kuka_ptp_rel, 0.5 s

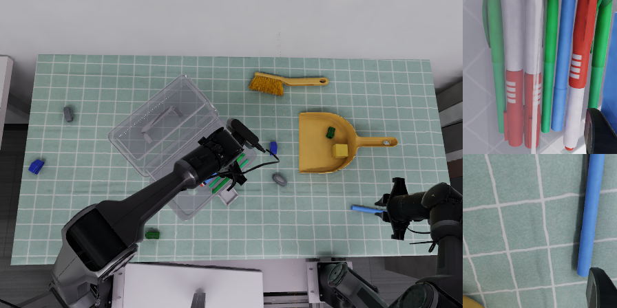R joints -38 83 -41 4 55 58, 170 -426 83, -1 4 -100, -99 16 1, 19. L joints -49 120 -94 3 67 -4, 286 -15 83, 2 -3 -100, -71 -70 1, 11. Camera 147 12 868, 21 -6 -98, -1 -100 6

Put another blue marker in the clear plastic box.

R: PTP_REL {A1 -3.22, A2 1.36, A3 -0.83, A4 0.13, A5 0.08, A6 -1.77}
R: GRIP(18.3)
L: PTP_REL {A1 -0.36, A2 1.51, A3 -1.51, A4 0.22, A5 0.91, A6 0.44}
L: GRIP(0.0)
